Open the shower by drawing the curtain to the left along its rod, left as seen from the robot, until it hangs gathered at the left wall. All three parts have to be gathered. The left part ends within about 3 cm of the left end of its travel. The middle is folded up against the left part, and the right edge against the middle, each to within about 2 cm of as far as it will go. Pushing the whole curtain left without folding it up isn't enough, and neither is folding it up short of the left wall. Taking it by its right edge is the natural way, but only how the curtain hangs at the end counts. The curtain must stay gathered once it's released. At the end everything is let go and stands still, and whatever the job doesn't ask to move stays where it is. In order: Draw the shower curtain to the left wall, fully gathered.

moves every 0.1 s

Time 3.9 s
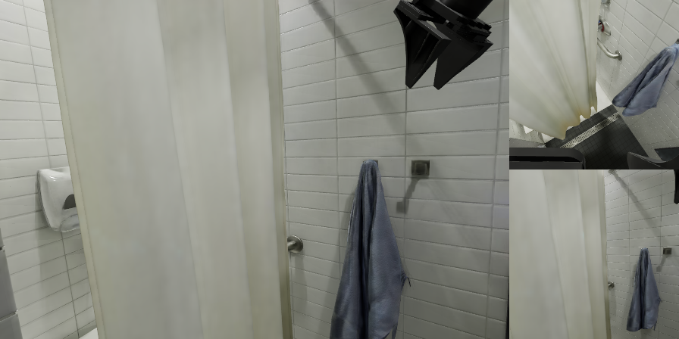C507 R575484357467566567590500544074

R495502505501499501460
R490504510503498502460
R475511523506495505460
R463520535507493507463
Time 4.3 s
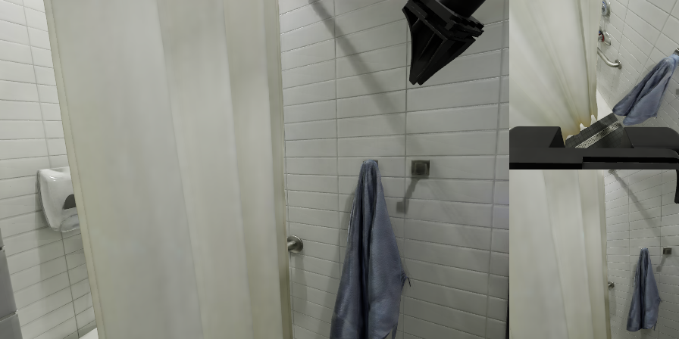C507 R573482361464560571589500545008

R447533547509489509484
R438542553510487510500
R433540557513485512500
R431533559517484515500
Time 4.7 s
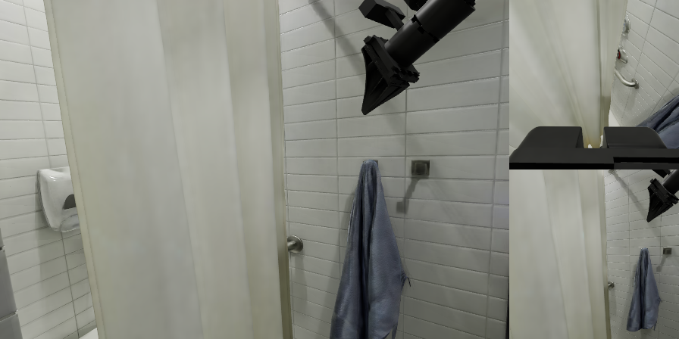C507 R556494378451550571584504555000

R430526560521483516500
R430524558522483517500
R429522556522483516500
R427516556522483516500
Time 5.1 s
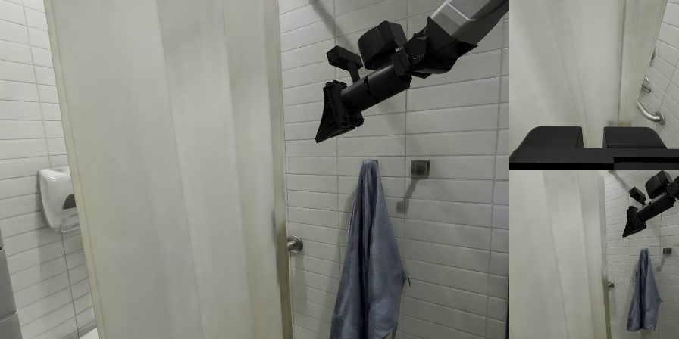C507 R537507396435531570574506566000

R424503557523484516500
R424496554522485516500
R424495548517488512500
R425501542511491509500
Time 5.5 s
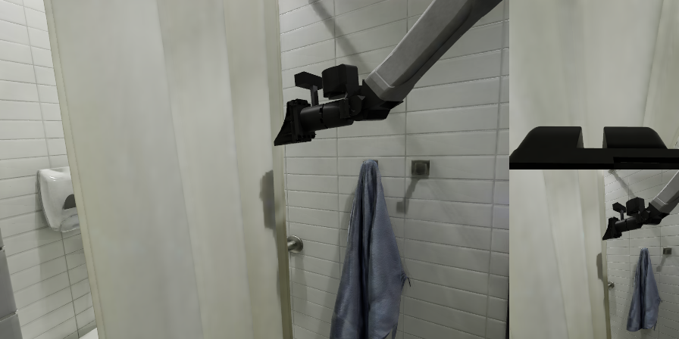C507 R513505417424505565565501576000

R432508532505494504500
R439518524499496501500
R452533505493498496500
R461546492488500494500
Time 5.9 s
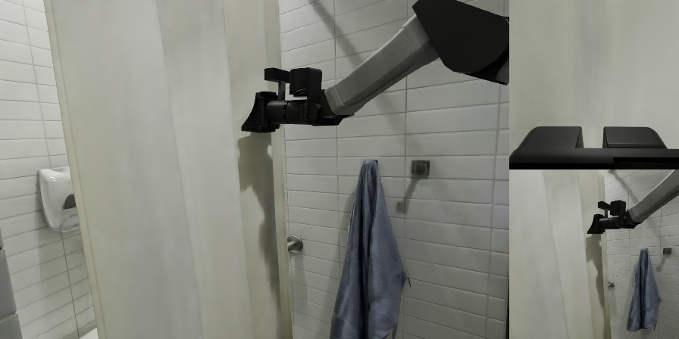C507 R493495425420490560560496580000

R470556478486501492500
R473556471487502492500
R473553462488502492500
R472549454489502493500
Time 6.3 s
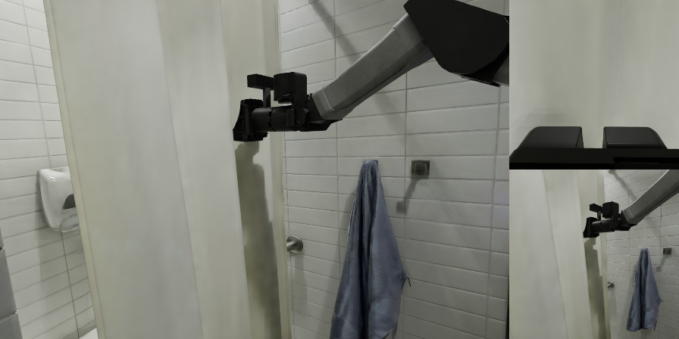C507 R485503417421497562562498579000

R462533438492501495500
R452514423495499498500
R446504415497498499500
R444503413498497500500
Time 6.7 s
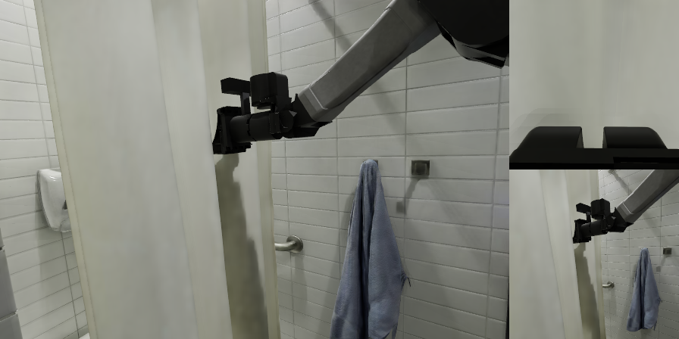C507 R473508398422503563563499578000

R452503422
R463503433
R491502452
R517502467
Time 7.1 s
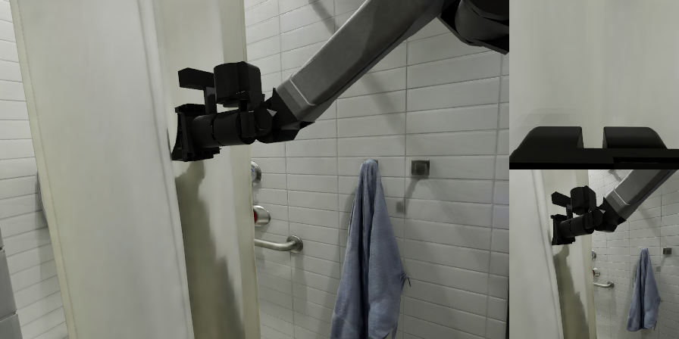C507 R461510375419503558558499581000

R537500484498503500500
R544493496500504502500
R537489503501504503500
R530490507501504503500
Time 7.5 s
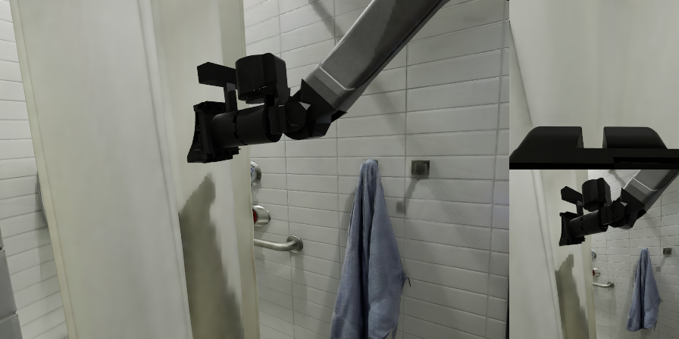C507 R471509371420504559559499581000

R519494506500503503500
R512500502
R508503500
R508504500
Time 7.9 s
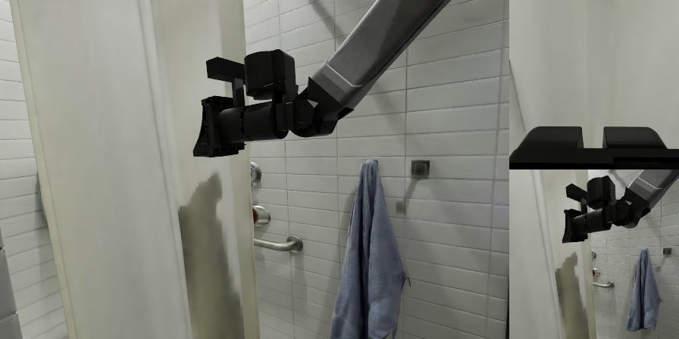C507 R473508372420502560560499580000

R508505500
R506504501
R504501502
R503498503
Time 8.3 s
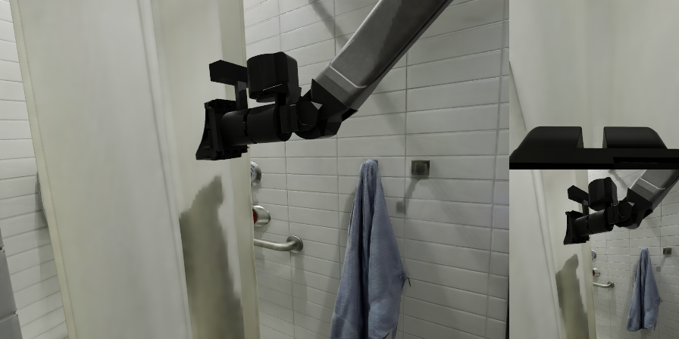C507 R475509372420503560560500580000

R502498502
hold
hold
hold
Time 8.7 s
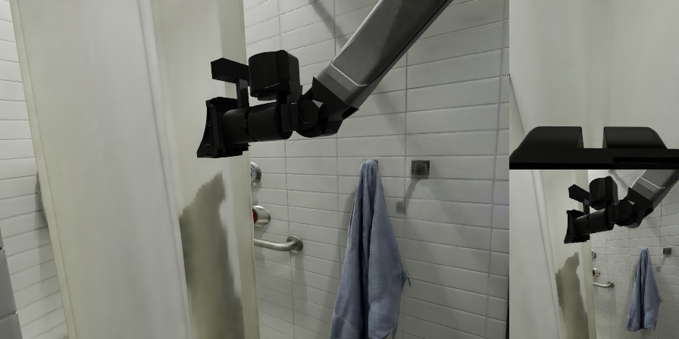C507 R475508372421502561561500579000

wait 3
R506501502500500499540
R512501505500500499540
R528500514500500499540
R540497523501499500531
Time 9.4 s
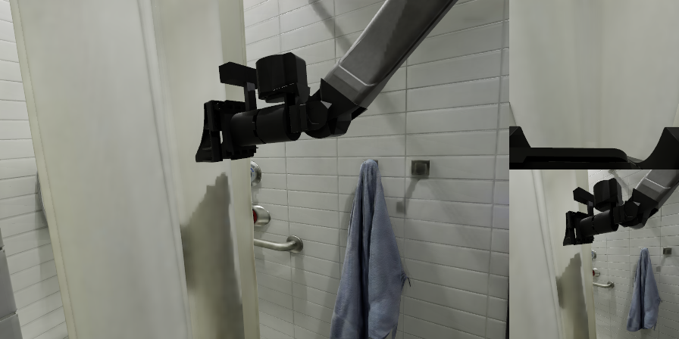C507 R481510374422505562562500578051

R551494537502499501513
R554492546502497502506
R549492553502496502500
R542495554502494501500
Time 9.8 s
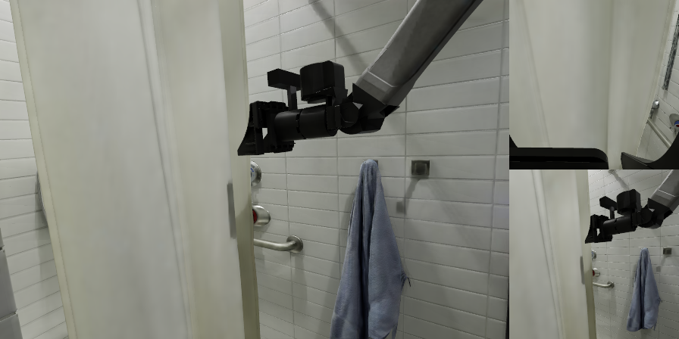C507 R502509393425504566566501575060

R532496553501493501500
R523497554501491501500
R504508552499491499500
R491528548495492495500
